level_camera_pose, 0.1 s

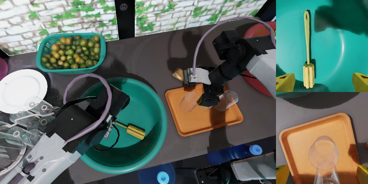R 227 530 258, -32 95 -2, 3 3 100, 84. L -103 517 159, -5 91 42, 36 -38 85, 70. Camera 700, 0 90 43, 100 0 0
R557632314468595498503503600084 L474629290495591542536462585070

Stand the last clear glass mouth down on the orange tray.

R557630315468595501503500600084 L475624290499589546535457583070
